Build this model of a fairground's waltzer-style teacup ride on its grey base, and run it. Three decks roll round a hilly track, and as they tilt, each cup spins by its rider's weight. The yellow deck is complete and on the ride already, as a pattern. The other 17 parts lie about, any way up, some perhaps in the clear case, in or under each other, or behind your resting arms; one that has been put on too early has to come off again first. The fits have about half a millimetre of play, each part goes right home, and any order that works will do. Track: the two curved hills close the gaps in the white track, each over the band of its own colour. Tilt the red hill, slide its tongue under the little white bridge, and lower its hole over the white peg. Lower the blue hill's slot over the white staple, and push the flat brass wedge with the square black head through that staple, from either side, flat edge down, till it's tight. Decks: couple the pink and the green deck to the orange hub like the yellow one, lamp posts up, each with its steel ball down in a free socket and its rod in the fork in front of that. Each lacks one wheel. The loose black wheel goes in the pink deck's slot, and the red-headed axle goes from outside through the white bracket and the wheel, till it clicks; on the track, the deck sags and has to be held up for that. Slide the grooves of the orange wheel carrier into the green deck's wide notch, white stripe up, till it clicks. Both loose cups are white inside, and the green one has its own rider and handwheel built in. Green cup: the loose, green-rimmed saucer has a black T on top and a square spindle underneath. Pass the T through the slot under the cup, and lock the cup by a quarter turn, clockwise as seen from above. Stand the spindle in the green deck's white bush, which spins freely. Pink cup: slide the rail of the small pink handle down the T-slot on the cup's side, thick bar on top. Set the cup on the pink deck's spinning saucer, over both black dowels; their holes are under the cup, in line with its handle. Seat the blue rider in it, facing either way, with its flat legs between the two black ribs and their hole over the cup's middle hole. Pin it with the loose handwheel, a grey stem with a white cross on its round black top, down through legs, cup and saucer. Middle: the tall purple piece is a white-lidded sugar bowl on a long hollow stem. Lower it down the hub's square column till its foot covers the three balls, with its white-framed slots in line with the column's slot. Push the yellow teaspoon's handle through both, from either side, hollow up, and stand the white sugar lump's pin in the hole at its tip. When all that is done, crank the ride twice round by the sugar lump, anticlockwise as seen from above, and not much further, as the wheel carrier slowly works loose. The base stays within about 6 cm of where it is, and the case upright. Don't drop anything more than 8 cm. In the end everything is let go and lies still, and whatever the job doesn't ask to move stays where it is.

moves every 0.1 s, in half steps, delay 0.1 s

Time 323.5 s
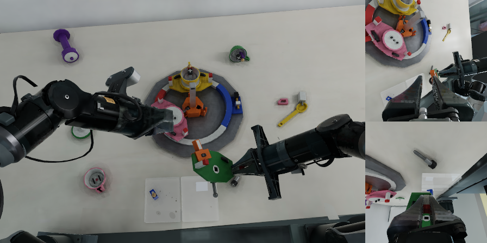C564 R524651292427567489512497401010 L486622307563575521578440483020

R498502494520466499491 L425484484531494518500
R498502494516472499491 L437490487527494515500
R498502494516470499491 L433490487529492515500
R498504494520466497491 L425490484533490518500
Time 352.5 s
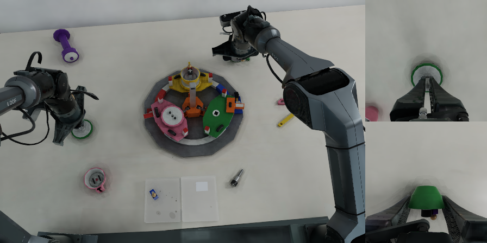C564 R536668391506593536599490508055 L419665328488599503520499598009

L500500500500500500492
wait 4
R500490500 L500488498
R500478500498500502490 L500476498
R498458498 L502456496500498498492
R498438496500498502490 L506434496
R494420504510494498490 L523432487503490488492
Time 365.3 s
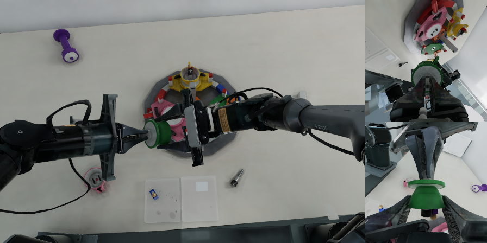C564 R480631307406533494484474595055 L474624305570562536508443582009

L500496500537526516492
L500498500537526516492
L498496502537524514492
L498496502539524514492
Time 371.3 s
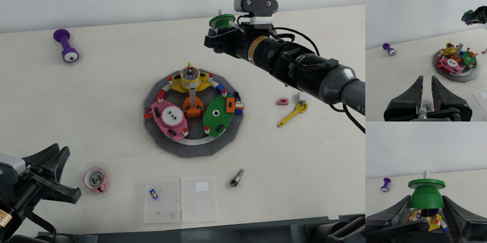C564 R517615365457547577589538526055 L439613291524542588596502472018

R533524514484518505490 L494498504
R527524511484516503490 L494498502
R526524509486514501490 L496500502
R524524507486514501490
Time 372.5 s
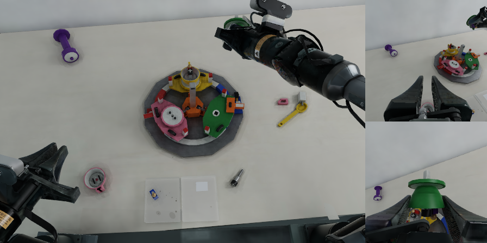C564 R525620366467556576588547503055 L438613292523540589596502474018

R506514504
R506512504
R504508502
R504504502
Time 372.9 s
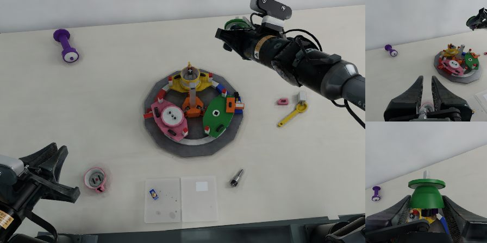C564 R525621367468557576588547502055 L438613292523540589596502474018

hold
hold
R512512497488510505490
R526524493477520511490
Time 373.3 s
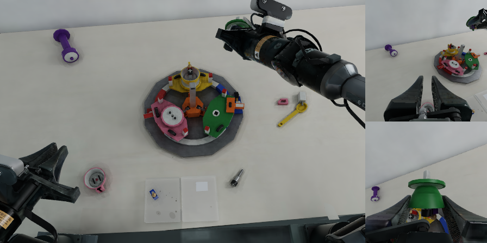C564 R526622367469557576589546501055 L438613292523540589596502474018

R533532488469528514490
R533536484467530516490
R527538479467530518490
R521536477467528520490
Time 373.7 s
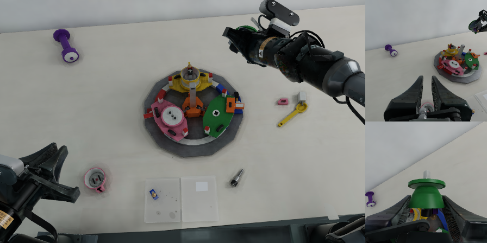C564 R531627365476567570584551481055 L438613292523540589596502474018

R515536471465528522490
R512534469463528524490
R506532464463526524490
R502530462463526524490
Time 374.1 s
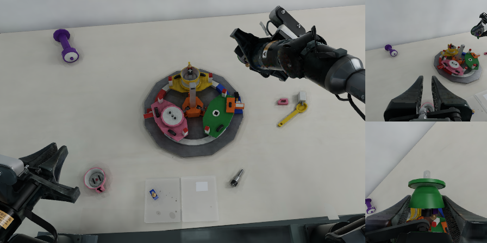C564 R534632361478577560574553459055 L438613292523540589596502474018

R496528458463524524490
R492526456461522526490
R486522453461520526490
R480520453461520528490
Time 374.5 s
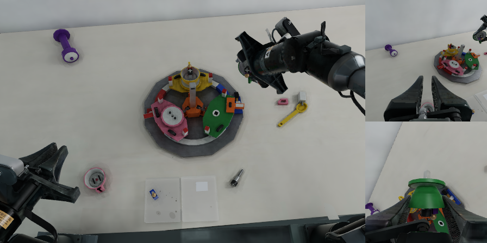C564 R534636354475585547560551439055 L438613292523540589596502474018

R474516451461518528490
R470514450460516530490
R467510448460516530490
R463508448460514530490
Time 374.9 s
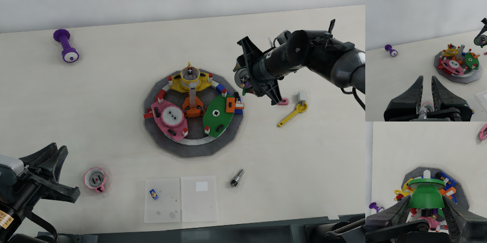C564 R531639347467589532546545424055 L438613292523540589596502474018

R458504450460512532490
R454500452462512534490
R452500454462512534490
R452500456464510536490
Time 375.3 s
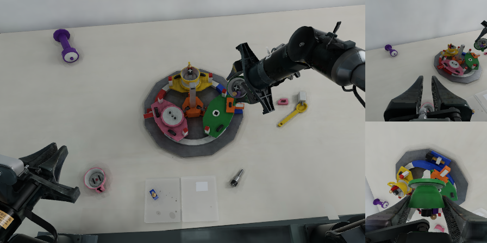C564 R525639340455587518533536413055 L438613292523540589596502474018

R452506458462510536490
R452512460462510536490
R454516464464512536490
R455516470466514536490
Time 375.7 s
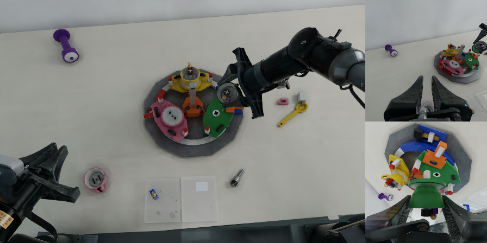C564 R518640336440580508520525405055 L438613292523540589596502474018

R467510476475510527490
R473510483477510525490
R475512485479510525490
R477512487479510523490
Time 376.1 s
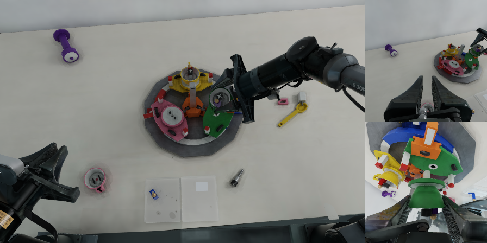C564 R514642335430572504510516402055 L438613292523540589596502474018

R483514487485506517490
R489512487489504511490
R493514488492500508490
R495516490492500508490
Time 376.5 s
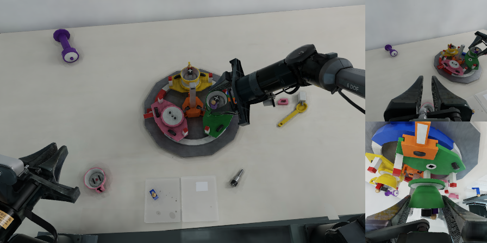C564 R512645334426567504505511401055 L438613292523540589596502474018

R496516492494502506490
R495510490494502506490
R495504490494500506490
R494502492496502504490
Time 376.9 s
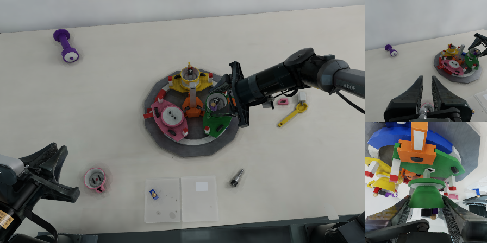C564 R512647334425566503505510401055 L438613292523540589596502474018

R494502492496502504490
R494500492496500504490
R495500490496500504490
R494500492
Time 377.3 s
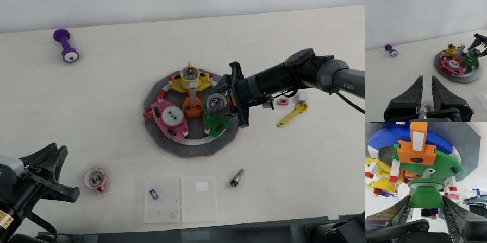C564 R512647334425566503505510401055 L438613292523540589596502474018

R496500492
R496500494
R498500494
R498498496
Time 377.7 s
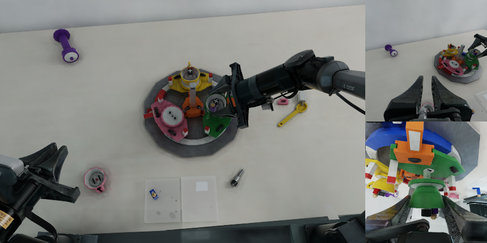C564 R512647334425566503504509401055 L438613292523540589596502474018

hold
hold
hold
hold
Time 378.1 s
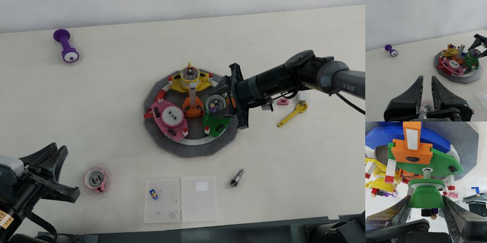C564 R512647333424565502505509400055 L438613292523540589596502474018

hold
R498498498
R496496494500498498490
R498500496
R500502498
R502504500
R502506500
R502508500
R502508500
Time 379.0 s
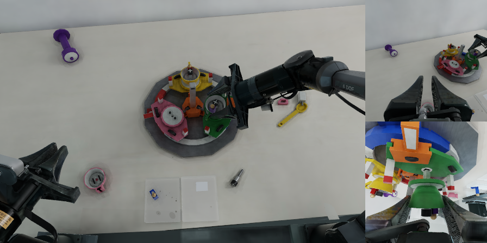C564 R511647333424565502505508400055 L438613292523540589596502474018

R502506500
R502506500
R502504500
R502504500
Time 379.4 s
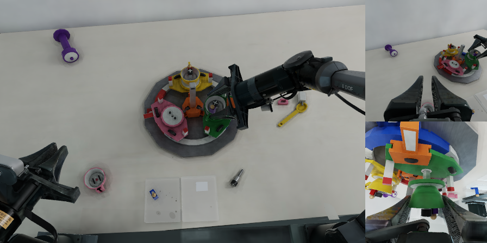C564 R511648333424565501505508400055 L438613292523540589596502474018

R502504500
hold
hold
hold
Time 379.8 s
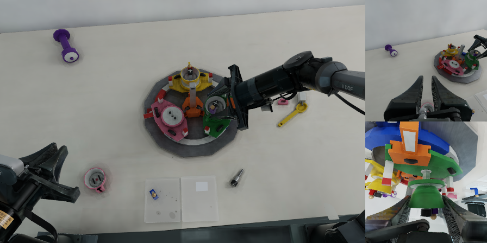C564 R512648333424565501506509401055 L438613292523540589596502474018

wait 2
R502506504500500500490
R502512504498498502490
R500510502
R500510504
R500510504
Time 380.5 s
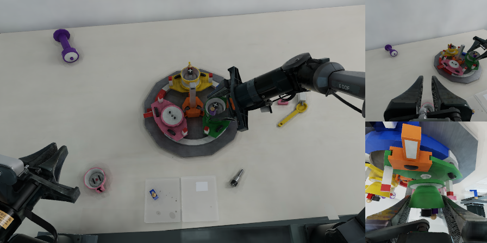C564 R512650333425566500507508401055 L438613292523540589596502474018

R500506504
R502506504
R502508504
R500506504
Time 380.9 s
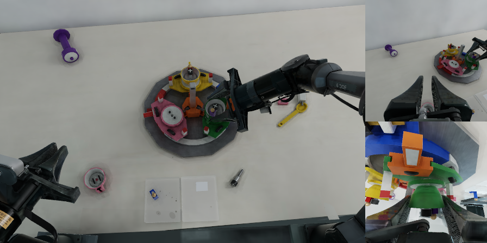C564 R512652333424566499508508401055 L438613292523540589596502474018

hold
hold
hold
R502500502500500502514 L500498500500500500540
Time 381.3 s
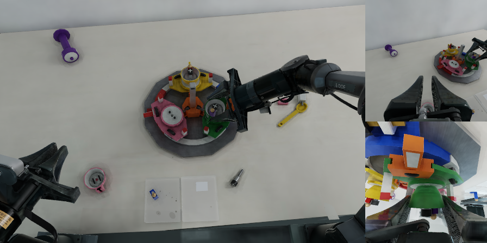C564 R512652333424565500507508401055 L438613292523540589596502474018

R502500502500500500507 L500500500500500500540
L500500500500500500537
L500500500500500500518
L500500500500500500507
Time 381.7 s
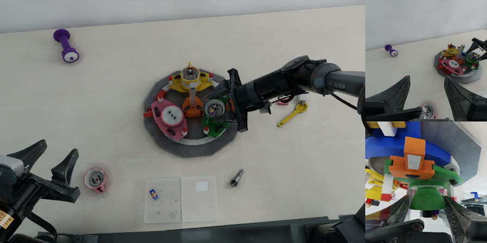C564 R512653333424565500507508401062 L438613292523540589596502474066

hold
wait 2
R506490498 L496512504486492493500
R514482497 L492526510475486487500
R528468493506498498500 L487536511465480484500
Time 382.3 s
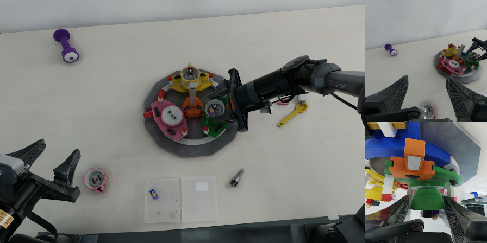C564 R512653333424565500507508401062 L438614292523542588597501475069

R539454488510496497500 L486540509461476482500
R539452478520488491500 L488538507461476480500
R536456466529480485500 L488538505461476478500
R532462460535476484500 L490538505461474476500
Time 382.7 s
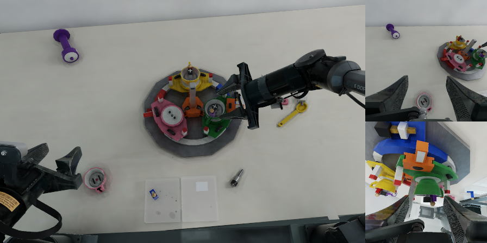C564 R518646333426567503509515402062 L435620294516557580599488489069

R530466461539474482500 L492538504463476478500
R532470466541476480500 L494536502463476478500
R532472470543476478500 L492534500463474478500
R533474472543476478500 L492534500463472478500
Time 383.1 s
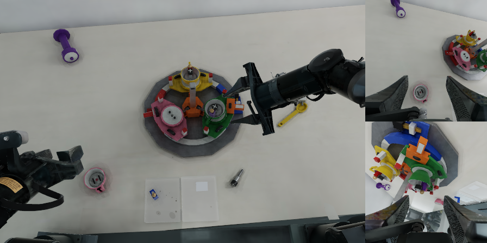C564 R523640327431572507524532408062 L434626295513571570597477506069

R531476472543476478500 L492534500463472478500
R531476472543476478500 L494534498465472476500
R533478474543478478500 L494532496465472476500
R533478476543478478500 L496530496465472476500
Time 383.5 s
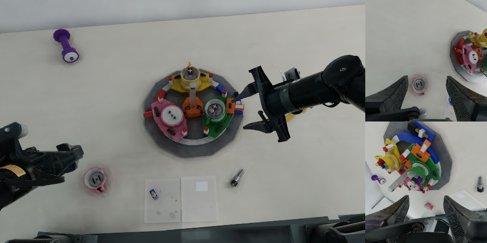C564 R528635321438577514539547421062 L432632295511582557592469526069

R533478476543478476500 L498530496465470476500
R533478478543478476500 L498528494465470476500
R535478480545478476500 L498528494465470476500
R535480480545478476500 L498528494465470476500
